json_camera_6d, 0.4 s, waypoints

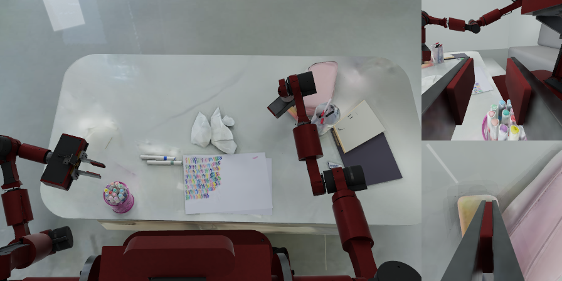R 309 -142 1481, 29 7 95, 73 -66 -17, 0. L -338 90 1176, 97 24 -11, -26 88 -40, 28. Camera 1319, 0 -43 -90
{"right": {"position": [0.309, -0.142, 1.481], "rotation": [-0.621, -0.744, 0.245, 0.728, -0.664, -0.171], "gripper": 0.000}, "left": {"position": [-0.338, 0.090, 1.176], "rotation": [-0.002, -0.419, -0.908, -0.261, 0.877, -0.404], "gripper": 0.028}}

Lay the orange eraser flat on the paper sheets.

{"right": {"position": [0.306, -0.140, 1.485], "rotation": [-0.623, -0.743, 0.245, 0.727, -0.666, -0.168], "gripper": 0.000}, "left": {"position": [-0.338, 0.090, 1.176], "rotation": [-0.002, -0.418, -0.908, -0.261, 0.877, -0.403], "gripper": 0.027}}
